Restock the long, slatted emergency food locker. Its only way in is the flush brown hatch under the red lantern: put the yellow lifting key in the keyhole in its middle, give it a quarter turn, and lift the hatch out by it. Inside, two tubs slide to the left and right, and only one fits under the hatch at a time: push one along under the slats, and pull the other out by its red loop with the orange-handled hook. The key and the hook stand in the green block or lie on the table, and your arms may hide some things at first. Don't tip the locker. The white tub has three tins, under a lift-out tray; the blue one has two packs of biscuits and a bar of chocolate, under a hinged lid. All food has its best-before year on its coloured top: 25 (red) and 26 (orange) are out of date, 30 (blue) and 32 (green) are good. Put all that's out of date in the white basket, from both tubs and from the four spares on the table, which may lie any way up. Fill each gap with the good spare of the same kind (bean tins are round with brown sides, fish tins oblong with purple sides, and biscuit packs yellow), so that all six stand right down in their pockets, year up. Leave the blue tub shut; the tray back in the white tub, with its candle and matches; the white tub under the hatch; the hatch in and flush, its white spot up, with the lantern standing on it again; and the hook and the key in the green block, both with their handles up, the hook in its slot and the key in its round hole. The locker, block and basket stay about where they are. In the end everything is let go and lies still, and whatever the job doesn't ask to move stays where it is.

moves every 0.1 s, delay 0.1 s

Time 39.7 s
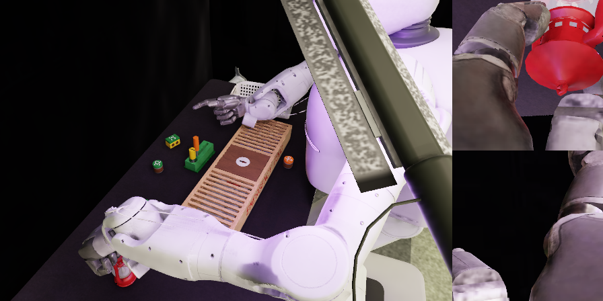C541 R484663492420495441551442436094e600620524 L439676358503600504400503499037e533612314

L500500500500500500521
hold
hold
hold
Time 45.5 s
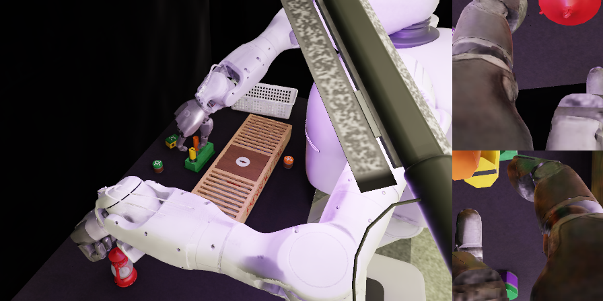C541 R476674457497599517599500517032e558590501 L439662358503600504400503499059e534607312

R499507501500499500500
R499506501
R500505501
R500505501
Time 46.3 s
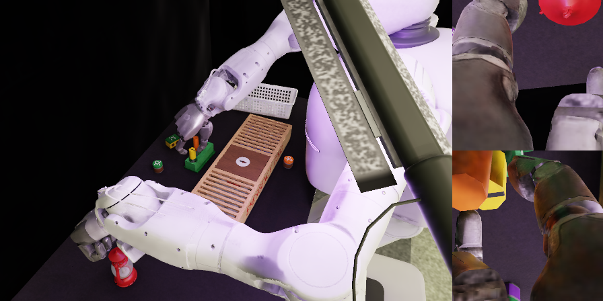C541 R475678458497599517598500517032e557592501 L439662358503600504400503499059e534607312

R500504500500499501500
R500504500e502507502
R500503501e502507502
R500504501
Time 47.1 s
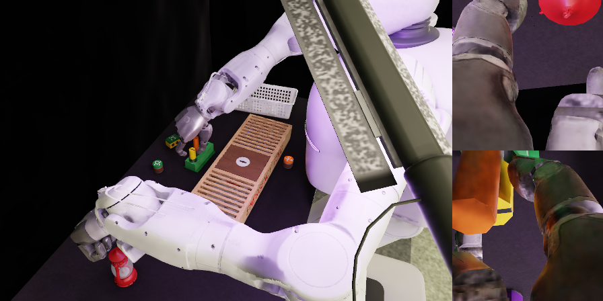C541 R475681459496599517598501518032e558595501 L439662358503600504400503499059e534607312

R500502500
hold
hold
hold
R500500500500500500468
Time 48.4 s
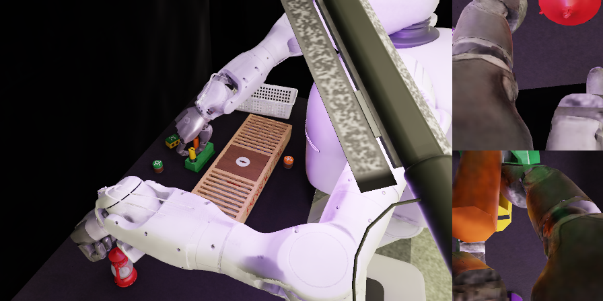C541 R475679459496599517598501519018e558594501 L439662358503600504400503499059e534607312

R500472500
R500476501
R500487501
R500496500
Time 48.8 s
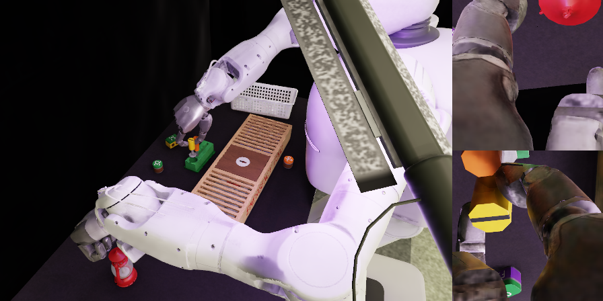C541 R475670459496599516598501518018e559589503 L439662358503600504400503499059e534607312

R500500500
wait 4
R506501497499500499490e502502503
R522499491496500496490e510509513
R538494487494500493490e520516525
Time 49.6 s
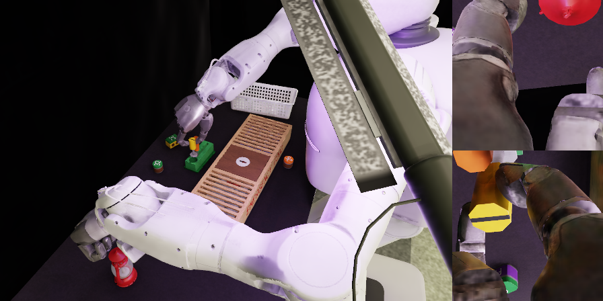C541 R479670456498599514598499519018e562591507 L439662358503600504400503499059e534607312

R544484489493500494490e527520530
R541476495495500497490e531519530
R532475502497501499490e528515524
R520482504e519509515
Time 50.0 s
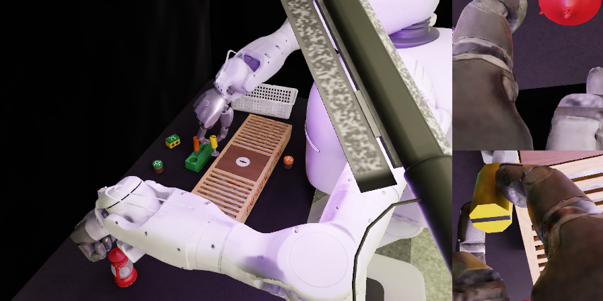C541 R496661453504600506598495519018e571597516 L439662358503600504400503499059e534607312

R507493504e508503506
R501499502
hold
hold
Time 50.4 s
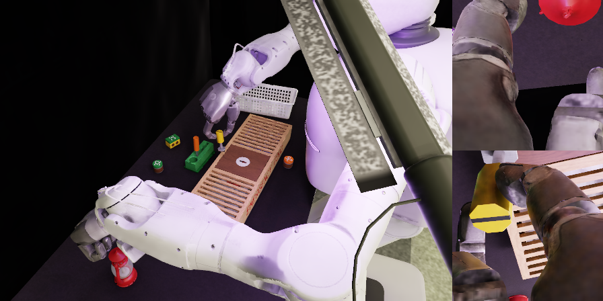C541 R498659454504600506598495519018e575600519 L439662358503600504400503499059e534607312

hold
R506503498501500501490e503504501
R521510494504499502490e509513504
R536515491506498504490e517522507
R542512489506498506490e522525508
R538505490505499507490e521522506
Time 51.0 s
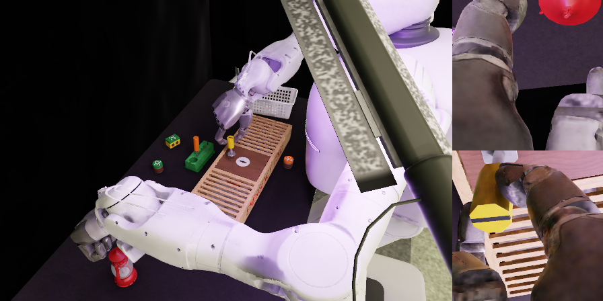C541 R511664450498599513598499521018e580605521 L439662358503600504400503499059e534607312

R525501494503500505490e515514504
R510500499e506506502
hold
hold
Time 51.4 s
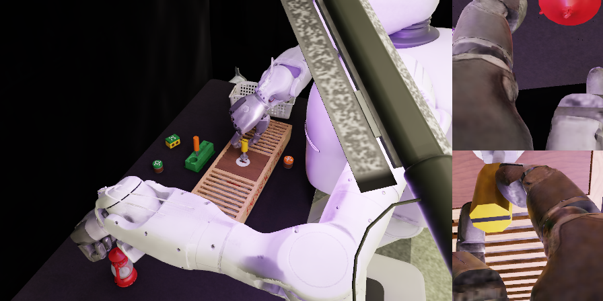C541 R517664449494599516598503521018e584610522 L439662358503600504400503499059e534607312

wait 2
R500502500
R499503500
R498503500
R499503499
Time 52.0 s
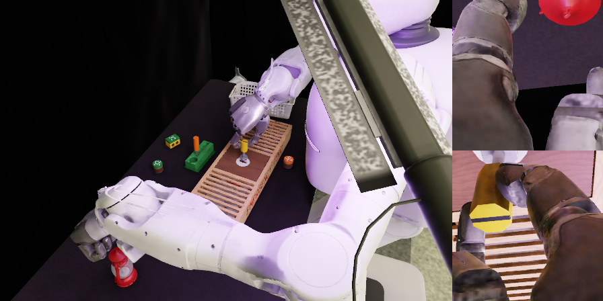C541 R516665449494598516598503520018e584610522 L439662358503600504400503499059e534607312

R499504499
R499503500
R500502500e503508498
R500503499e503510497
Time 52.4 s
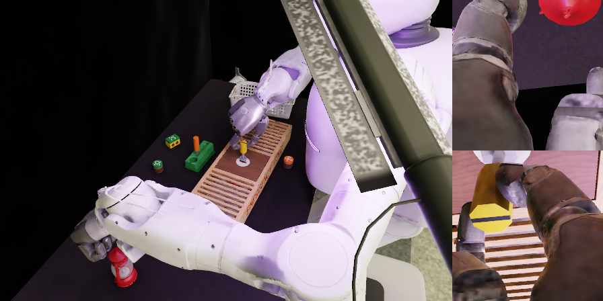C541 R516666449493598516598503521018e584611522 L439662358503600504400503499059e534607312

R500504499
R500504500
R500504500
R500503499
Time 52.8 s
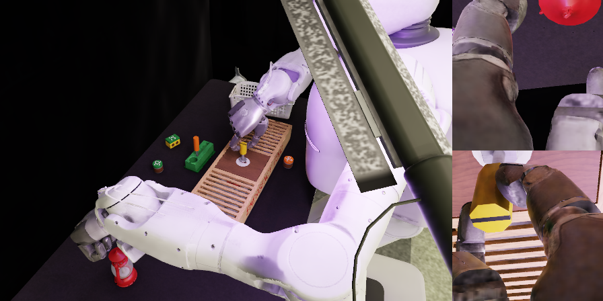C541 R516667449493598516598503521018e585613521 L439662358503600504400503499059e534607312

R500503500
R500503500
R500503499e503508497
R500504499e503510497
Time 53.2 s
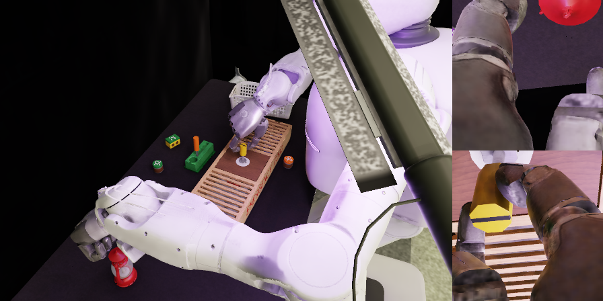C541 R516669449493598516598503521018e585614521 L439662358503600504400503499059e534607312

R501504499
R500503500
R500500500
hold
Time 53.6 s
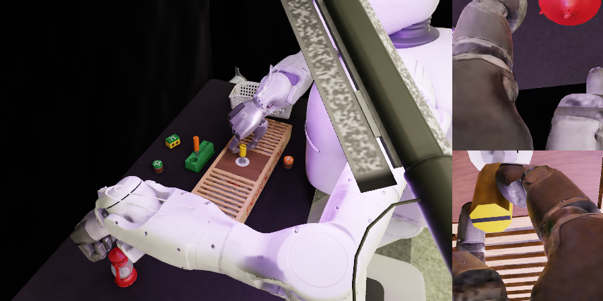C541 R516669449493598516598504521018e586615521 L439662358503600504400503499059e534607312

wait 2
R501500500500493500490
R500500500500485500490
R500500501500485500490
R500500501500488500490
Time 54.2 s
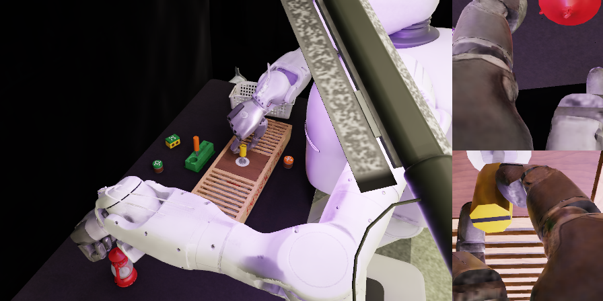C541 R516669449491598515593503536018e586611522 L439662358503600504400503499059e534607312

R500500500500488500490
R499500500500487500490
R500500500500487500490
R500500500500488500490
